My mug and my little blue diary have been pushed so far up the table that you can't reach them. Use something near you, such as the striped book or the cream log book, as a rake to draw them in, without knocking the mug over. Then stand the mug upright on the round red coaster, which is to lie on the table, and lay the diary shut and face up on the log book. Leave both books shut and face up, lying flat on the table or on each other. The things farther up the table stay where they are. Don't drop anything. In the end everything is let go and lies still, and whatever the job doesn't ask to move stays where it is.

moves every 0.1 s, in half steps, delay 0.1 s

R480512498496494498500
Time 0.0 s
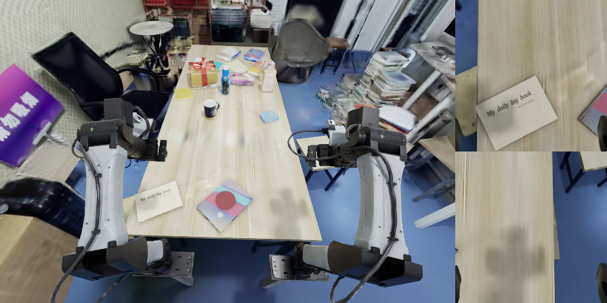C551 R583623348502587549600498499098 L438622350502587550600499497098

R460526498492488497500
R440540496488484497500
R434542493490484495500
R434540493493486493500
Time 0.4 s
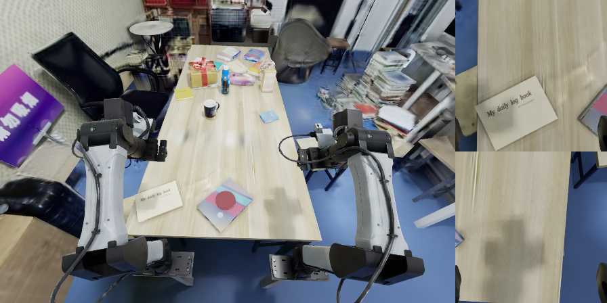C551 R575628348497590543599498510098 L438622350502587550600499497098

R454524493497492494500
R456524496495494493500
R450530497495492493500
R438540498491488493500
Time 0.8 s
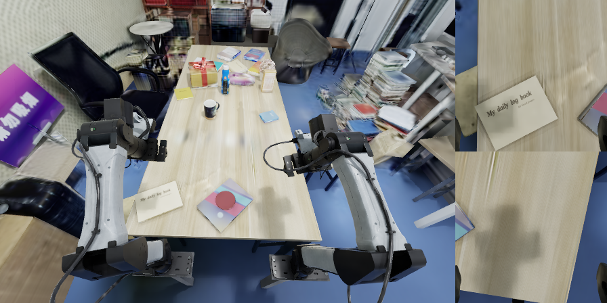C551 R563635346495593537597496522098 L438622350502587550600499497098

R456534499492492495500
R454536501492492495500
R445542502491490493500
R434550501489486493500
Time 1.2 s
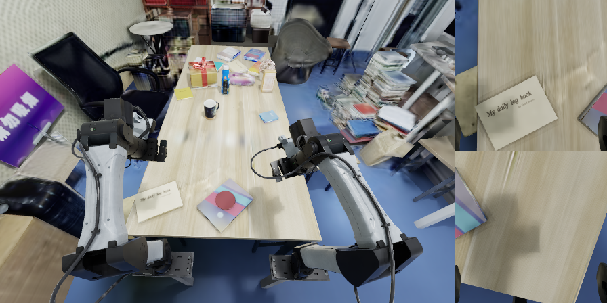C551 R555639345494594533595495531098 L438622350502587550600499497098

R451540503490492495500
R452540501490494495500
R445540502491490493500
R432550499489486493500
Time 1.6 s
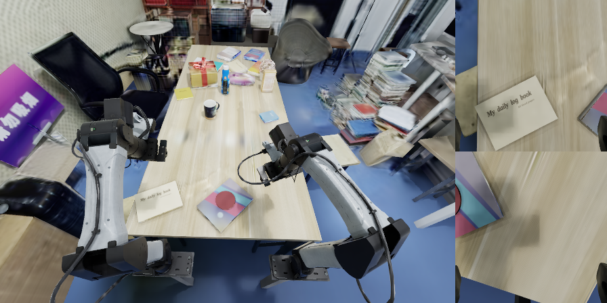C551 R543646345494597525591495541098 L438622350502587550600499497098

R450542501491490493500
R450540501491490493500
R444542500490488495500
R430548501488484495500
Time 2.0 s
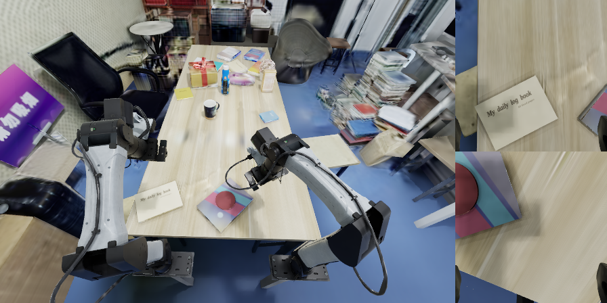C551 R535653344495598519587495549098 L438622350502587550600499497098

R445536502492490495500
R441532504492490497500
R433530505494488499500
R419534506492484499500
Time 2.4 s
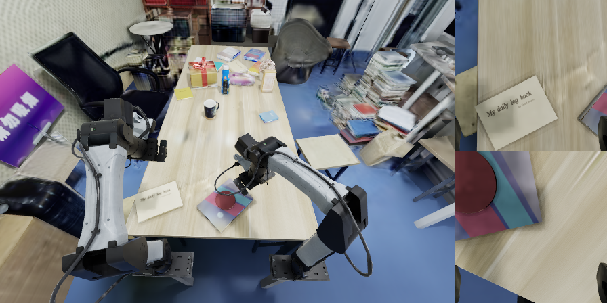C551 R526661342499599511582495557098 L438622350502587550600499497098

R435526505494488501500
R433524507494488501500
R427526507494484503500
R417532504492482501500
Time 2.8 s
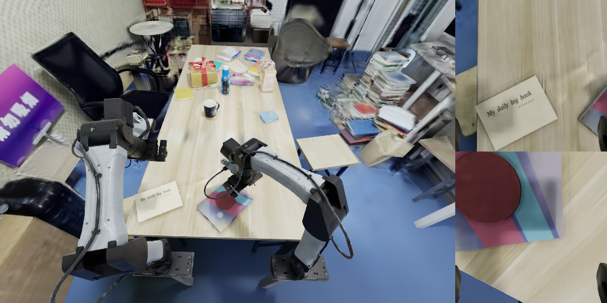C551 R515667342501600505576496565098 L438622350502587550600499497098

R432530501492484501500
R447530503494488503500
R463530504498492504500
R467530505497492506500
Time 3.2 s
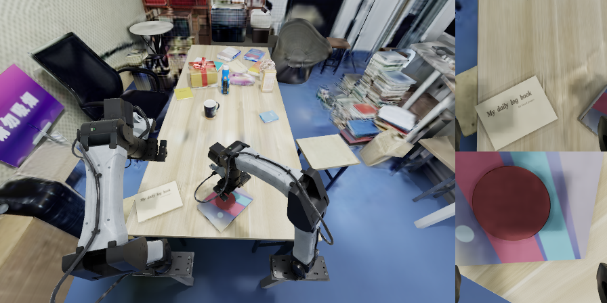C551 R508673342502600501572498570098 L438622350502587550600499497098

R474530501498494504500
R478530498496494502500
R483530494496494500500
R487532493494494499500
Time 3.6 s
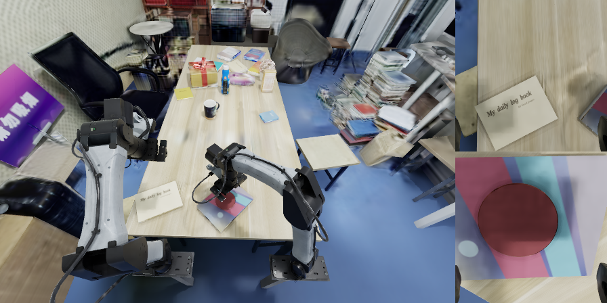C551 R505676343500600501570499571098 L438622350502587550600499497098

R489530493494496499500
R489530493494496499500
R489530493496496500500
R491526493496496500500
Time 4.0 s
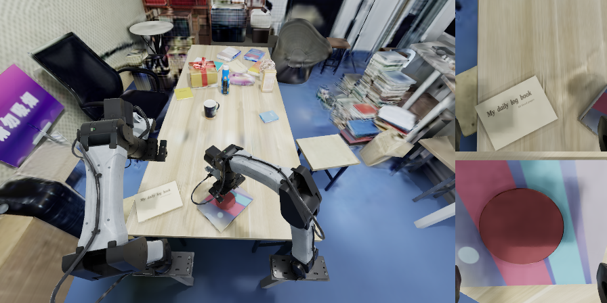C551 R503679343500600501570499572098 L438622350502587550600499497098

R493520491496496498500
R495516493
R495516493
R494514495
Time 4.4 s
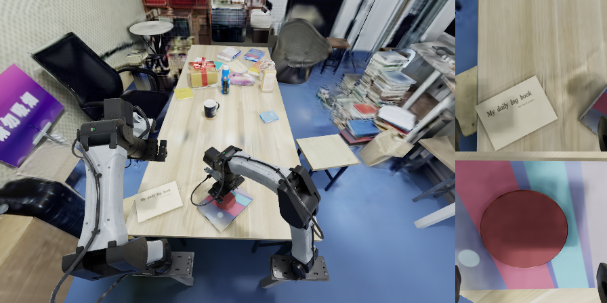C551 R503680343501600500569499572098 L438622350502587550600499497098

R494514495
R494512495
R496506498
hold
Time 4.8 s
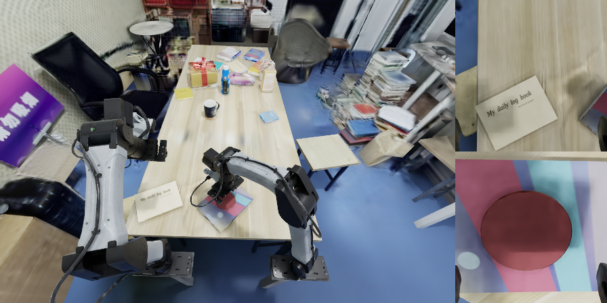C551 R502681342502600499568499573098 L438622350502587550600499497098

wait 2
R500522498
R502536496
R507542493
R505536494
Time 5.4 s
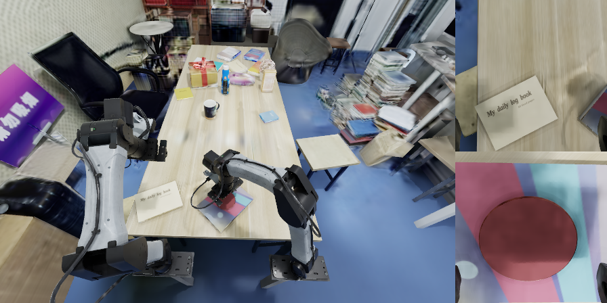C551 R502685342501600500568500573098 L438622350502587550600499497098

R502528496
R500522498
R502518498
R500514498
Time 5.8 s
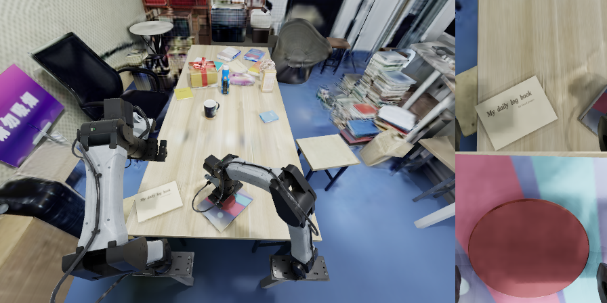C551 R503691342501600499568500573098 L438622350502587550600499497098

R500512500
R498510502
R496510504
R496510504
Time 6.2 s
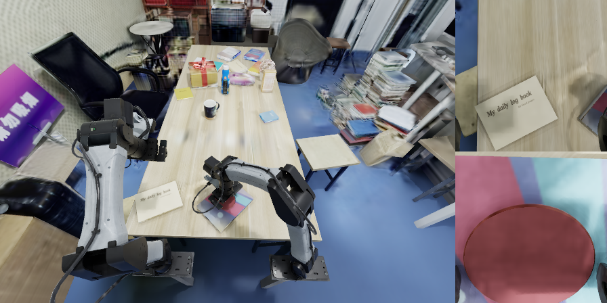C551 R502693342501600499568500573098 L438622350502587550600499497098

R498506502
hold
hold
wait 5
R498502502500500502460
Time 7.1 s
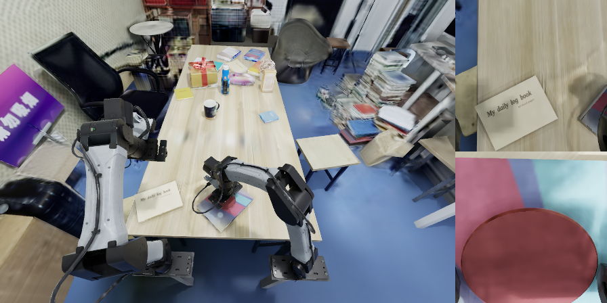C551 R502694342501600499568500573098 L438622350502587550600499497098

R498502502500500502460
R502502498498500500460
R502502498498500500460
R500502498498500500460
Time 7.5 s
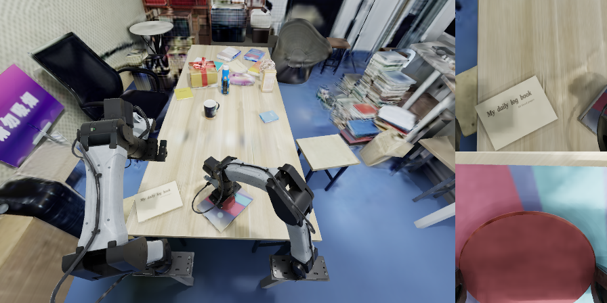C551 R502694342501600500568500573089 L438622350502587550600499497098

hold
R500500498
R500490498
R500478498
R507446511500506502490
R511414525502510502490
R516420560507518507490
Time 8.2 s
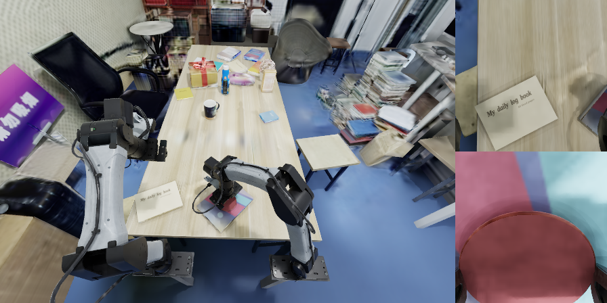C551 R504692340504600495568501573089 L438622350502587550600499497098

R527440587511526507490
R539460588510530505490
R544478585508528501490
R544486581506528501490
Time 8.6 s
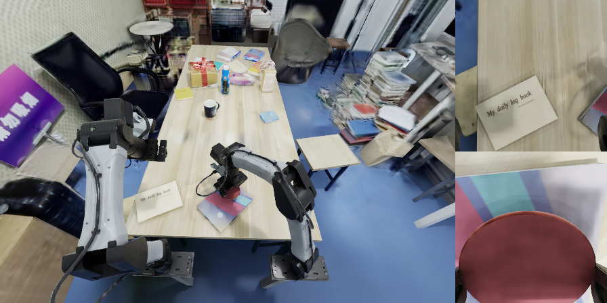C551 R508686351501600496577502564089 L438622350502587550600499497098

R544486581508528501490
R548488583508528501490
R548488585508526501490
R546490583506526499490
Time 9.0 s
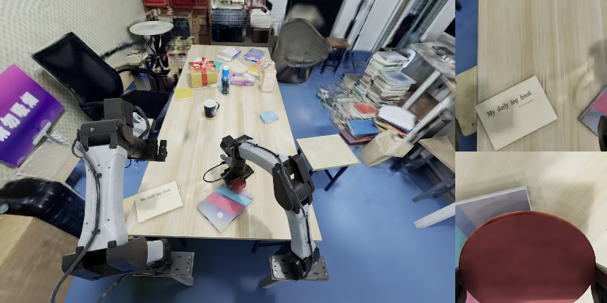C551 R517688365500600496585502552089 L438622350502587550600499497098

R546492581506524499490
R546494581508520499490
R544494577508518499490
R534488558508514499490
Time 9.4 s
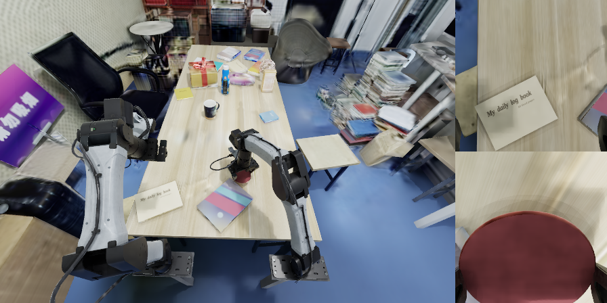C551 R523691375500600495590502543089 L438622350502587550600499497098

R529486551508510499490
R525482547508508499490
R525484547508508499490
R528484541508508499490
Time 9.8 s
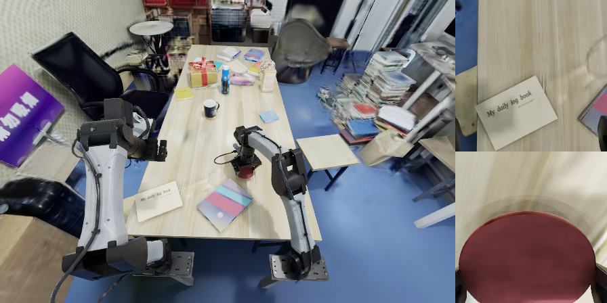C551 R527693382500600496593502537089 L438622350502587550600499497098

R524484537506506499490
R521480532506504499490
R517480532508504499490
R517480530508504499490
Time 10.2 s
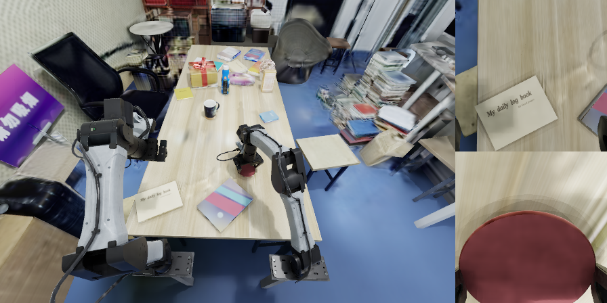C551 R529694385500600495594502535089 L438622350502587550600499497098

R517480530508504499490
R519480528506504499490
R516480524506502499490
R512478519506502499490
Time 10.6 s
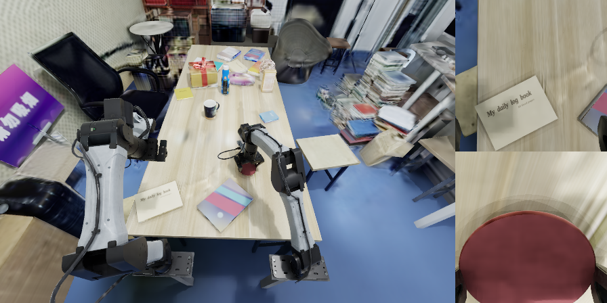C551 R530695387500600495594502534089 L438622350502587550600499497098

R510476517508500499490
R509476515508500499490
R511476513506500499490
R511476513506500499490
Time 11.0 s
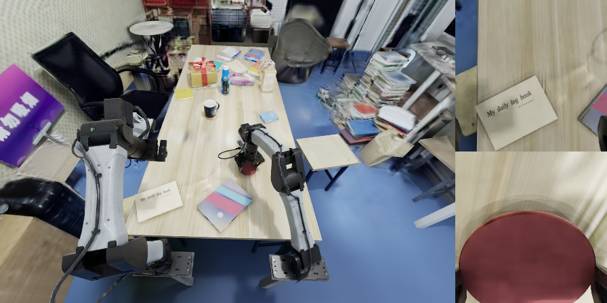C551 R531695388500600495594502534089 L438622350502587550600499497098

R509476515506502499490
R507482511506502499490
R503488506
R504492500
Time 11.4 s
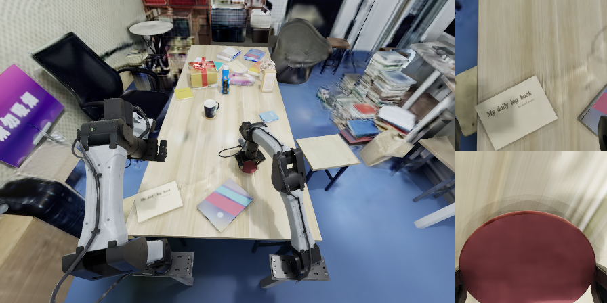C551 R531693389499600497594502533089 L438622350502587550600499497098

R504492500
R504492500
R502492500
R502492500
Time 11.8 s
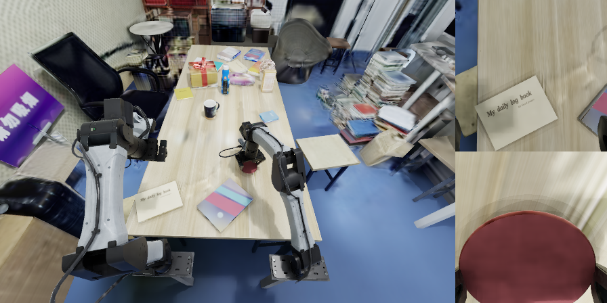C551 R532693389500600497594501533089 L438622350502587550600499497098

R500492500
R500492500
R500492500
R500492500
R500492500
R500494500
hold
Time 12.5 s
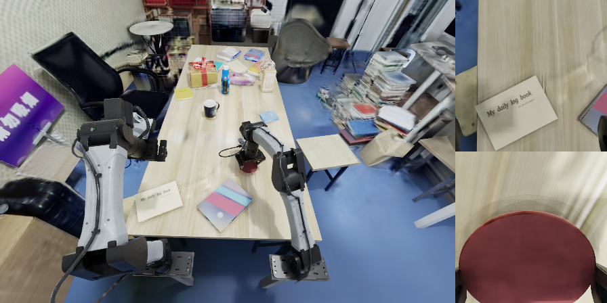C551 R532692389500600498594501533089 L438622350502587550600499497098

hold
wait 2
R500512498
R500520498
R500524498
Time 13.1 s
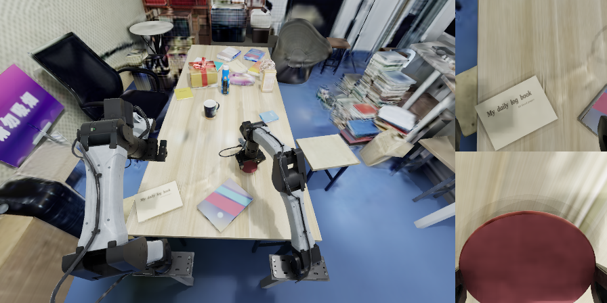C551 R532693389500600498594501533089 L438622350502587550600499497098

R500518502
R500516502
R498520504
R498524502
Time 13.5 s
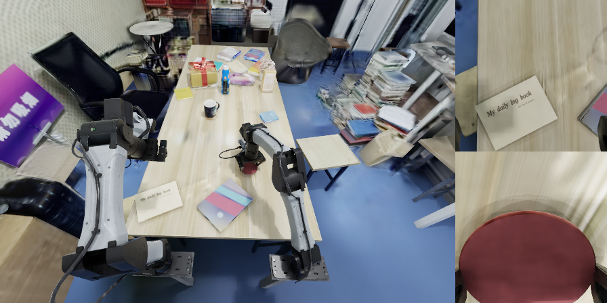C551 R532695389500600498594501533089 L438622350502587550600499497098

R498524502
R500520500
R500516500
R498512502
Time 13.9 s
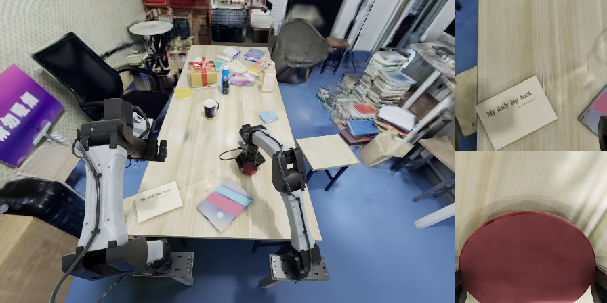C551 R532697389500600498594501533089 L438622350502587550600499497098

R498510504
R498510504
R498510502
R500510500
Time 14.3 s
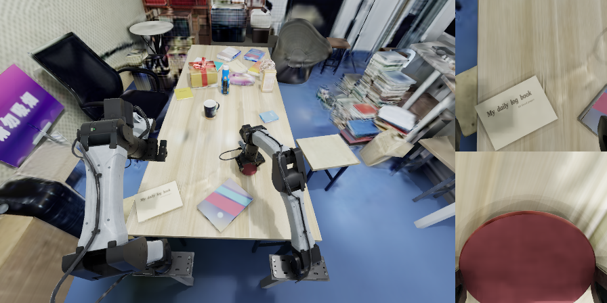C551 R532697389500600498594501533089 L438622350502587550600499497098

R500510498
R500510498
R500510496
R500510496
R500508496
R500506498
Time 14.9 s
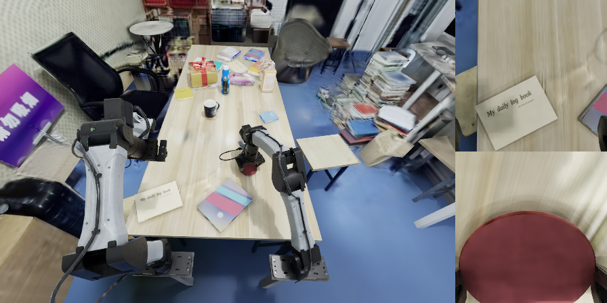C551 R532698389500600498594501533089 L438622350502587550600499497098

R500506500
R500504500
R500506500
R500504500
R500504500
R500504500
R500504500
R500504500
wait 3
R498502500500500500514
R500502500500500500511
R500502500500500500509 L517512496498496500500
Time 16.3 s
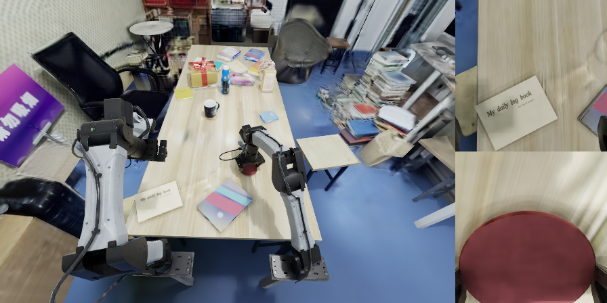C551 R532698389500600498594501533097 L438622350502587550600499497098

L531524489496490498500
R498498502 L548536481496484498500
R497492506 L553536475498476498500
R497488508 L555538471498470498500
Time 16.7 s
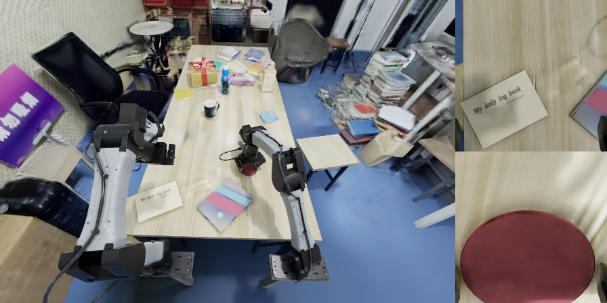C551 R532698389500600498594501533098 L446628349504589546600497497098

R495466510 L551540473498466498500
R497444510 L549542475498462498500
R495426514 L547542477498460498500
R494440516506500501500 L524522486502466498500
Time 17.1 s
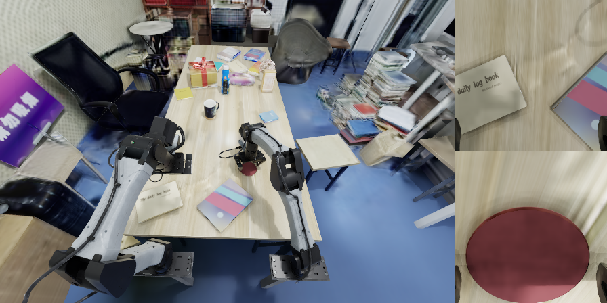C551 R532694390501600496594501533098 L458637344501591542600497505098

R500448518510504505500 L523522488504466498500
R508452517509510509500 L535528488502468498500
R514440518511514513500 L550542481500468498500
R511442515511512511500 L529528489502472498500
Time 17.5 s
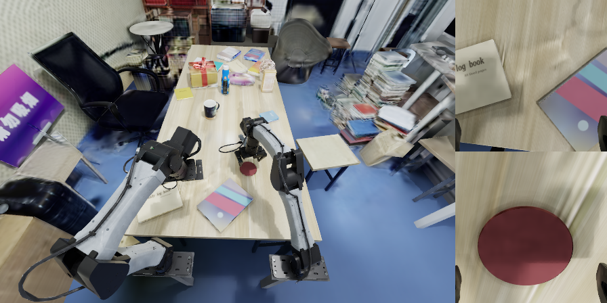C551 R532688392499600498595501531098 L466643341497592539599496516098

R508442519514514516500 L531532491500470498500
R506440521520516520500 L539536490500470498500
R511434527524522525500 L554546485498470498500
R511432511518516520500 L533534491500474500500
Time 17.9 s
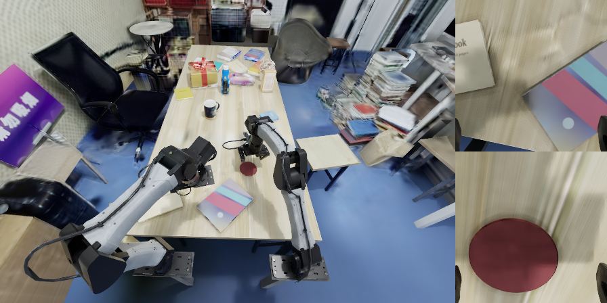C551 R535688396494600502597505523098 L474649338495593536597496525098

R511428511518518520500 L533532493500472500500
R507430515520518522500 L543536490500472498500
R510430517521520526500 L558548486498470498500
R509434509518516520500 L535534490500474500500
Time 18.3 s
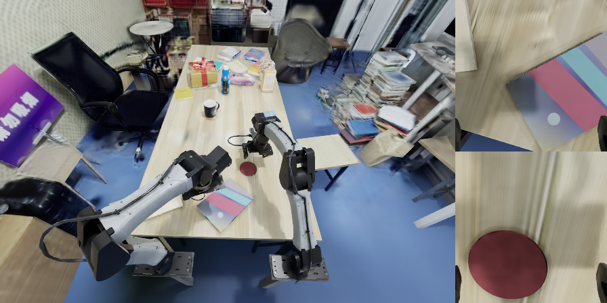C551 R538685399487599510598511514098 L482655335492594533594496534098

R511430507518516520500 L535534490500474500500
R511428509522516522500 L543536490500474498500
R515424512523520527500 L558548486498472498500
R512428503518516520500 L539534490500478500500
